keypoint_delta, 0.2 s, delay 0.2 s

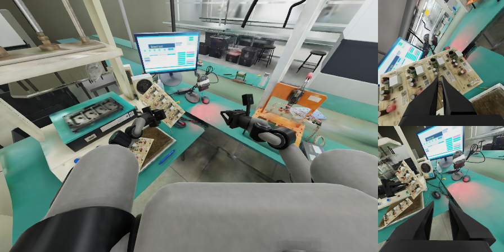R 170 365 439, -54 23 81, 83 27 48, 32. L -139 401 497, 58 21 79, 33 82 -46, 8. Base. Camera 590, 0 72 70, 100 0 0

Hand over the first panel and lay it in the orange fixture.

R492510500482483482475487491 L523497521525509471540519464 B500500500
